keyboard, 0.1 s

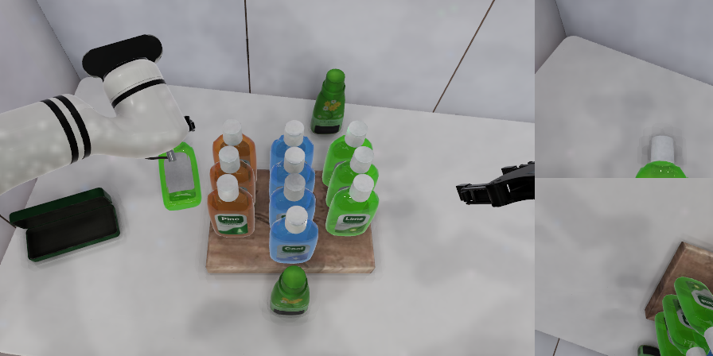R 257 448 237, -17 88 44, -93 1 -37, 56. L -175 627 428, -16 87 47, 95 0 32, 59. Camera 764, 0 88 48, 100 0 0

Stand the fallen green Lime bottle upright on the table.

L> a2 f9 w3 e1
